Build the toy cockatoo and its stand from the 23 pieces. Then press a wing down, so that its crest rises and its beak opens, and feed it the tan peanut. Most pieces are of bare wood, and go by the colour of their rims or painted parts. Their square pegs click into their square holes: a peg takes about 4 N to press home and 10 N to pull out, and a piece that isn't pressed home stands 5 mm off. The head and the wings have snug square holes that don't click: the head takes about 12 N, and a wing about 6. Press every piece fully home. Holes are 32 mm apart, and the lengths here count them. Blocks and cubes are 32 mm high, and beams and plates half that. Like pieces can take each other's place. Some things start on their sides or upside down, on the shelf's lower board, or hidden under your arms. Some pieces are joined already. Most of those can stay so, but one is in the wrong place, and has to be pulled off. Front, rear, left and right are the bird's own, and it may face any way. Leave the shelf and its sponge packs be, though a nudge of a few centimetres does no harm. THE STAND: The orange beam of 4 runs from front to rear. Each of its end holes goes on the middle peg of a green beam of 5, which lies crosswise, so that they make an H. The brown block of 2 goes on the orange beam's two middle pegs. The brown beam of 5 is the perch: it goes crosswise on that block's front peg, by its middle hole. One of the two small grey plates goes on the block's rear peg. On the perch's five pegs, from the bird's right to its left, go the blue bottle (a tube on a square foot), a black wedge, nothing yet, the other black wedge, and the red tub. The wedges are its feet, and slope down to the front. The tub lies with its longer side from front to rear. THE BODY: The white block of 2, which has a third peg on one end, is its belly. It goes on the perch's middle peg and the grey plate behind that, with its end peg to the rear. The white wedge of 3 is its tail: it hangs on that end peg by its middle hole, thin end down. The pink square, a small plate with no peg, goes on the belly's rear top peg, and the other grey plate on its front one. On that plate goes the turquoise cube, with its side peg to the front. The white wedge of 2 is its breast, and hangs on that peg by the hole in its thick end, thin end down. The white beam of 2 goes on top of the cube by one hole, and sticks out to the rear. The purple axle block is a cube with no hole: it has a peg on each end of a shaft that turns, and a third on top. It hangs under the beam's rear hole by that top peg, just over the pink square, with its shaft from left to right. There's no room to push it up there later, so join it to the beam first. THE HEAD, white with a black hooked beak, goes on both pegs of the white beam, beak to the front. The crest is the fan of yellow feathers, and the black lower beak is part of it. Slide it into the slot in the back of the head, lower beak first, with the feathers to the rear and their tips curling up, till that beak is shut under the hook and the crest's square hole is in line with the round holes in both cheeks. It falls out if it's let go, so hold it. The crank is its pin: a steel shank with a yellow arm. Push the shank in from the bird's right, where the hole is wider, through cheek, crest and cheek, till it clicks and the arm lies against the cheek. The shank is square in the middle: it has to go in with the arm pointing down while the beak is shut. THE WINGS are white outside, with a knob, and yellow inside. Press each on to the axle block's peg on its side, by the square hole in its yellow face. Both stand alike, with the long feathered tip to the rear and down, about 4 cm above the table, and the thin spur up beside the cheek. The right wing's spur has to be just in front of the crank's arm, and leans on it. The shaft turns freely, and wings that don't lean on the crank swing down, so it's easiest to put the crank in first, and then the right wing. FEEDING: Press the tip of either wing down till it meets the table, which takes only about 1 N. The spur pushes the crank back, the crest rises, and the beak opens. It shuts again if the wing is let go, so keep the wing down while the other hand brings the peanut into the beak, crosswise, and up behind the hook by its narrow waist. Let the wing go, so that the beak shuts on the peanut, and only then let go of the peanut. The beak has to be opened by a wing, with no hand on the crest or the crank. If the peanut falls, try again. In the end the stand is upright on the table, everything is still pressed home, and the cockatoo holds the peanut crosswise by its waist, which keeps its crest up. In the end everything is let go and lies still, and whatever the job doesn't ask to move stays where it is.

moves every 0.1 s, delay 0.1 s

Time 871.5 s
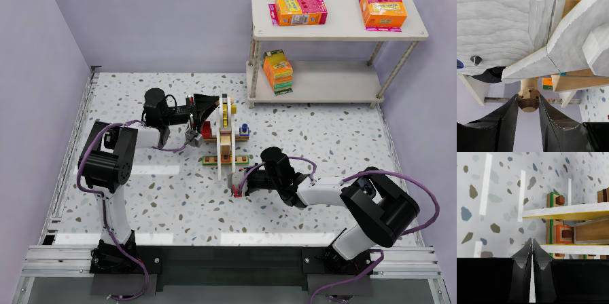C560 R500724356414544526494441581000 L491694407599501513499600497026

R500507516504498502500 L501494495
R500503513504498502500 L501492496
R500502511504498502500 L501491495
R500500509503498502500 L501490494
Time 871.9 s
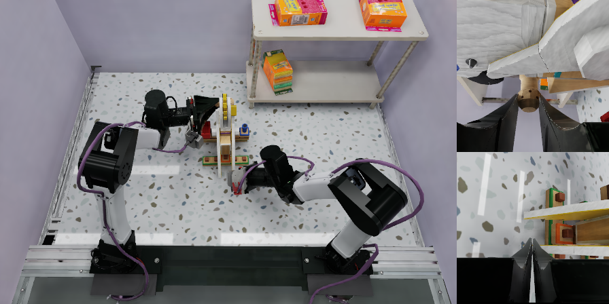C560 R499727359414543526494441580000 L492695406599501513499600496026

R501501510503499502500 L501490493
R502502511 L501488492503500500490
R502503511 L501485491504500500490
R502501510 L500484492504500499490
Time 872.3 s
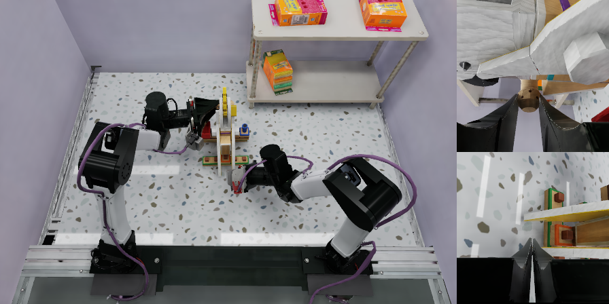C560 R499729361413542525495440580000 L492697405599502514499600494026

R503500508 L500481491505500499490
R503499507 L500481491505500499490
R503499506 L500481492505500499490
R503499506 L501481494505501499490
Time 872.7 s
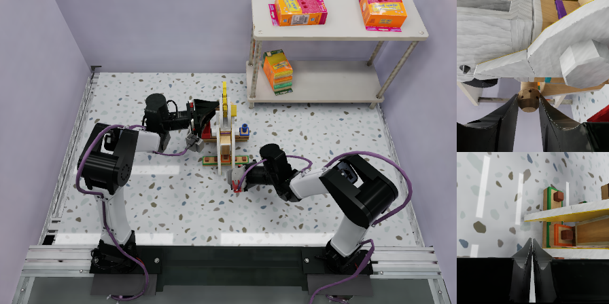C560 R499730362413542525495440580000 L492697404599502515499600494026

R503498506 L501481495505501499490
R503498505 L501481496505501499490
R503498505 L501481496505501499490
R504499505 L501481496505501499490
R504499505 L501481496505501499490
R504499504 L501481496505501499490
R504499504 L501481496505501499490
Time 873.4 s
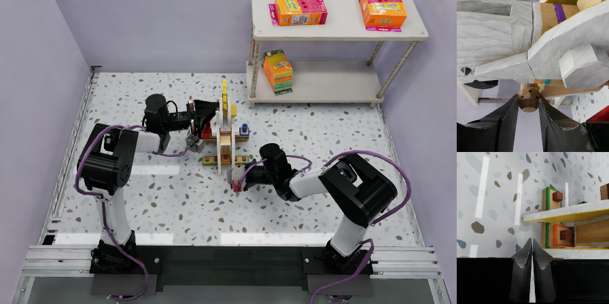C560 R498730363413541526495440580000 L492697403599502514499600494026

R504499504 L501483496505501499490
R504499505 L500487497504500500490
R504499504 L500495499
R503499504
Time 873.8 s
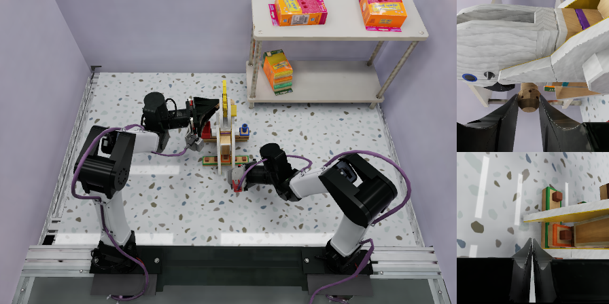C560 R499729363413541526495440580000 L492692403599501514500600498026

R502499503 L500503500
R502499502 L500503500
R502500502 L500503500
R502499502 L500503500
R502499502 L500503500
R502499502 L500502500
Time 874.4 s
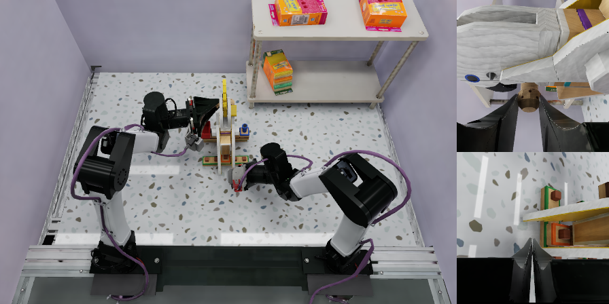C560 R499729363413541526495439579000 L492692402599501514499600499026

R502499502
R502499502
R502500502
R502500502
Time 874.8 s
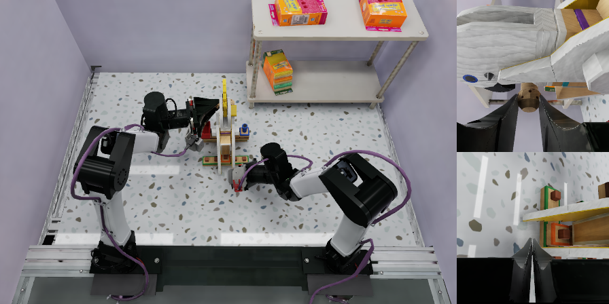C560 R499729363413541526495439579000 L492693402599501514499600499026

hold
hold
hold
L500499497
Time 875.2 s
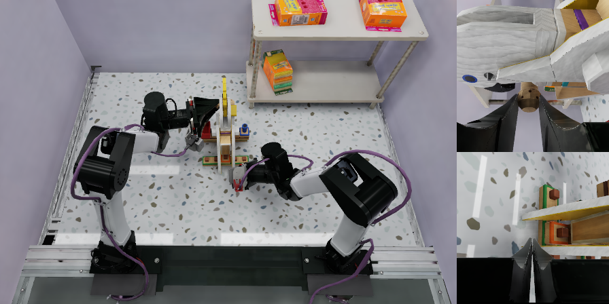C560 R499729364413541526495438579000 L492693402599501514499600498026

L501498494
L501497491
L501496491
L500495493
L499496494
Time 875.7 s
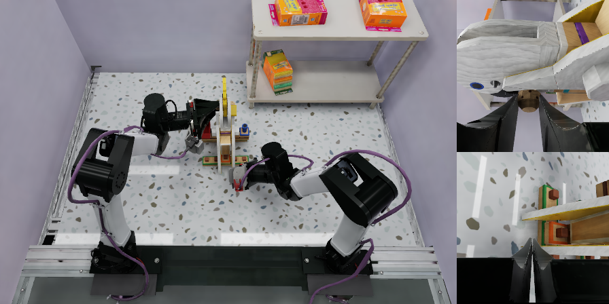C560 R499729364412541526495438579000 L492691400599501513499600499026

L499496496
L500496496
L500495498
L500496499
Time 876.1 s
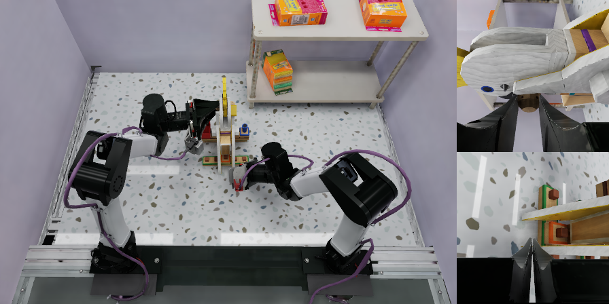C560 R499729364412541526495438578000 L492689398599501513499600499026

L499496501
L499495502
L499494503
L499491505
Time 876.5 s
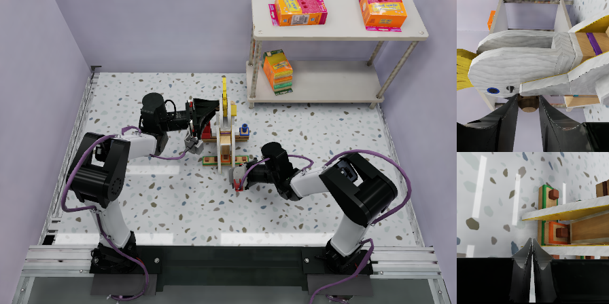C560 R499729364412541526495438578000 L492688398599501513499600498026

L500492505
L500492505
L500491505
L500491505
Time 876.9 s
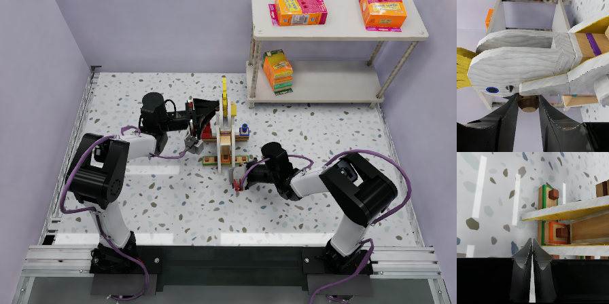C560 R499729364412541526495438578000 L492689398599502514498600496026

L500490505503500499490
L500490505503500499490
L500490505503500499490
L500490505503500499490
L500490505503500499490
L500490505503500499490
L500491505503500499490
L500494504
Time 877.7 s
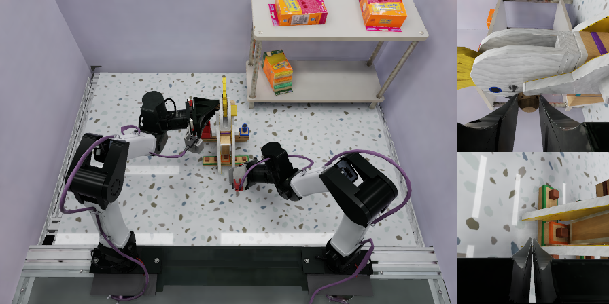C560 R499729364412541526495438578000 L492687398599502514499600497026

L499498502
L499498502
L499498502
L499498502
L499498502
L499498502
L499498502
L500498501
L501498501
L501498501
L500498501
L500498501
L500498501
R499497496 L500498502
R499495493 L499497503
R499492490 L499497504
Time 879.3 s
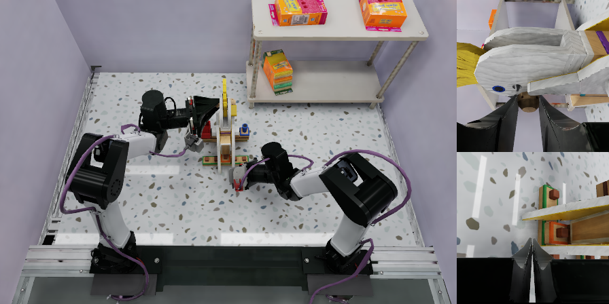C560 R499729364412541526495438578000 L492686398599501514499600498026

R501489489 L500498504
R500484487 L500500503
R500481486 L499502502
R501477482 L499502502
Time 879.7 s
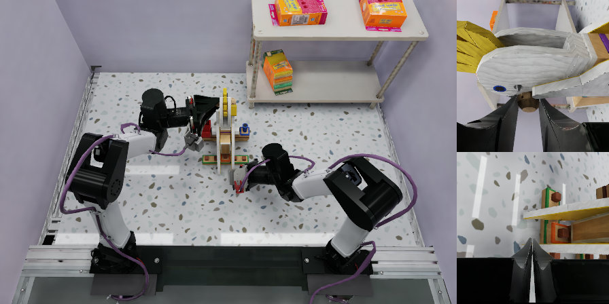C560 R499727362412540526494438578000 L493686399599501513499600498026

R502475478498502499500 L499502502
R502475476498503499500 L499502502
R503477476497503499500 L499502502
R509482481496503498500 L499502502
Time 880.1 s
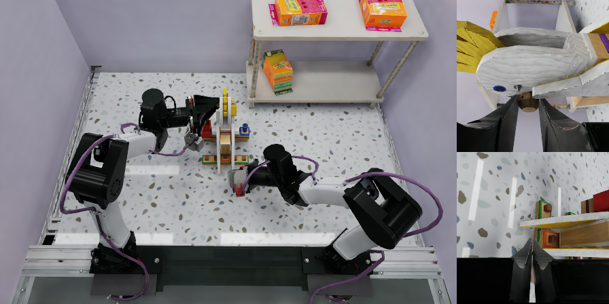C560 R499718357411538526495435576000 L493686399599501513499600498026

R514487486495503497500 L499502502
R515489491495503497500 L499502502
R514491493496503497500 L499502501
R512492495496502498500
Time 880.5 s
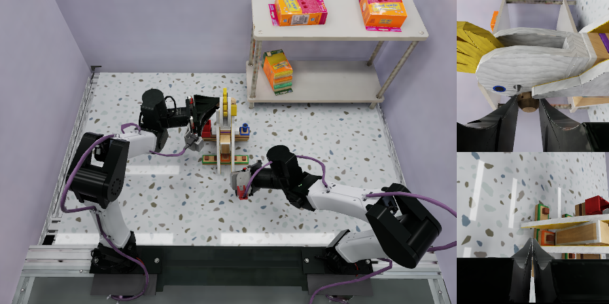C560 R501712353412539526495436577000 L493686399599501513499600499026

R510491496497502499500 L499502501
R509489498 L499502501
R506487498
R505485498
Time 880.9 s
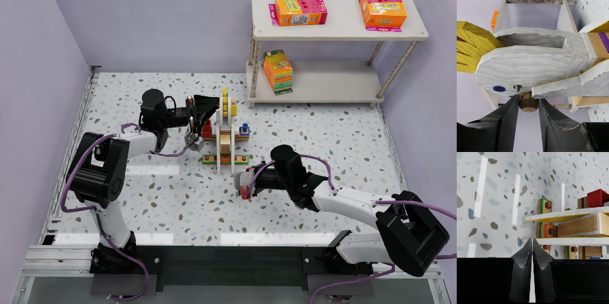C560 R504711352413541527494438578000 L493686399599501513499600500026

R504485498
R502486499
R500486499
R498487500
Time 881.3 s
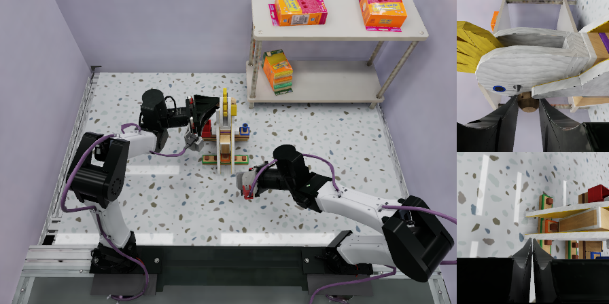C560 R505711351414543527495439579000 L493686399599501513499600500026

R497486500
R497486501
R497485501
R497485501
R497485501502499502500
R497485501502499502500
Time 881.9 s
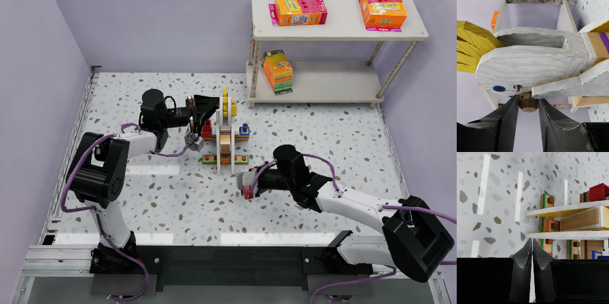C560 R506711351414543527494440579000 L493686399599501513499600500026

R497485501502499503500
R497485501502499503500
R497485501502499503500
R497485501502499503500
R497485501502499503500
R497485501502499503500
R497485501502499503500
R497486501502500503500
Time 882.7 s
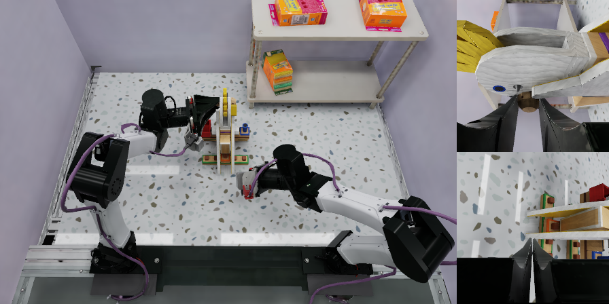C560 R506710351414543526494439579000 L493686399599501513499600500026

R498491501
R499497500
hold
hold
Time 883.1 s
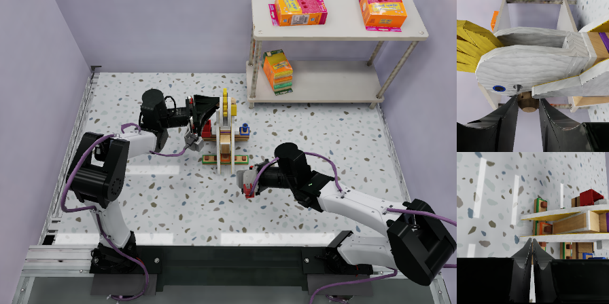C560 R505707351413540527495438578000 L493686399599501513499600500026

L500501500499501500526
L500501500499501500526
L500501499499501500525
L502501499
L503501498
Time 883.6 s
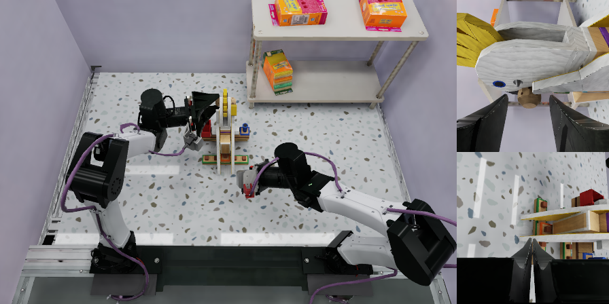C560 R505707351413540527495438578000 L492686399599501514499600500051

L503501498
L503501498
L503501498
L503501498
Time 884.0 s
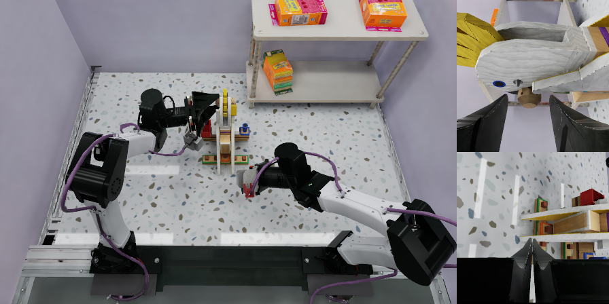C560 R505707351413540527496438579000 L492686399599501514499600499051

L503501498
L503501498
L500501498
L497501498
L488500497
L482500495
L483500495
L484501492
L487500489
